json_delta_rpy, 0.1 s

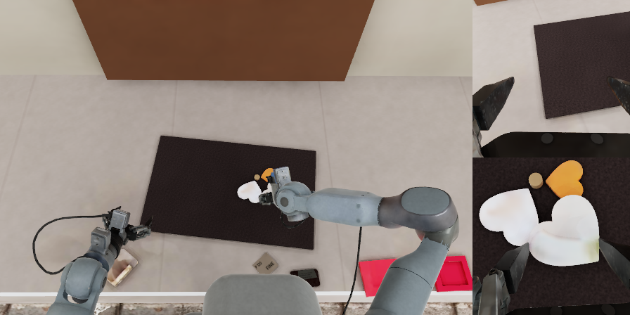R 539 -94 48, 40 10 -91, 24 -97 0, 78. L 422 337 191, 79 -20 -58, -26 -96 -3, 101. Camera -7 32 1353, 47 0 -88, 1 -100 0

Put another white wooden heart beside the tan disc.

{"right": {"position": {"x": 13.3, "y": 8.6, "z": 3.4}, "rotation": {"roll": 0.2, "pitch": -0.3, "yaw": -1.8}, "grip": 0.63}}
